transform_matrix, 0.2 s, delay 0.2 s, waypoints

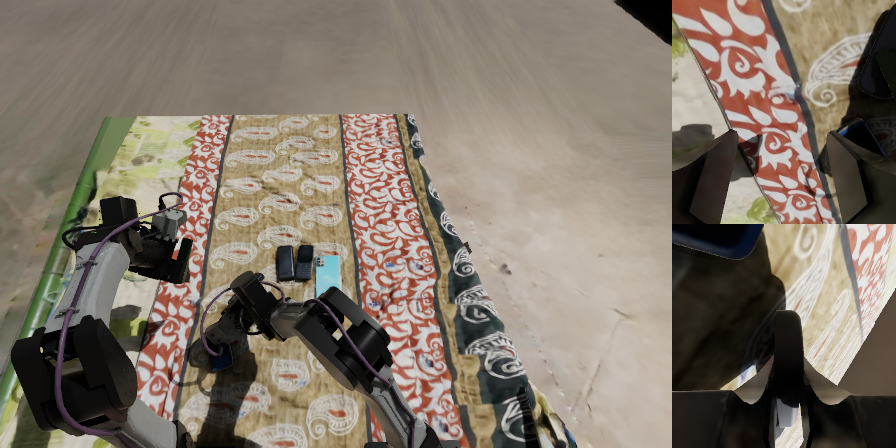R 383 170 22, 43 64 -63, 37 52 77, 15. L 378 311 146, 47 -14 -87, -29 -96 0, 73. Camera -59 -61 881, 62 -2 -79, -2 -100 1
right matrix: -0.823 0.370 0.432 0.383 0.568 0.515 0.642 0.170 0.015 0.773 -0.634 0.022; gripper: 0.015
left matrix: 0.835 -0.293 0.466 0.378 -0.258 -0.956 -0.139 0.311 0.486 -0.005 -0.874 0.146; gripper: 0.073

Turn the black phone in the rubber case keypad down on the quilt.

right matrix: -0.818 0.369 0.440 0.387 0.575 0.517 0.634 0.171 0.007 0.772 -0.635 0.023; gripper: 0.029
left matrix: 0.834 -0.293 0.467 0.378 -0.257 -0.956 -0.142 0.311 0.488 -0.002 -0.873 0.147; gripper: 0.074
